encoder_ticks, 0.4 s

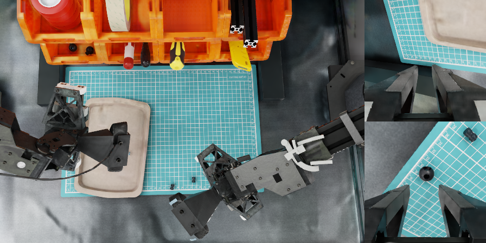R joints 25 18 17 0 55 -11, -167 -116 40, 0 -1 -100, 81 59 0, 28. L joints -25 0 32 31 71 -28, -28 170 115, 49 -8 -87, -85 17 -50, 12. Camera -176 -5 800, 18 -4 -98, -3 -100 3
2336,2255,2244,2050,2677,1925,28,1766,2046,2410,2401,2855,1732,12

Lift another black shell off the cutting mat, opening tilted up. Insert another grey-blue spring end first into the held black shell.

2336,2255,2244,2050,2677,1925,28,1798,2064,2404,2317,2800,1978,12
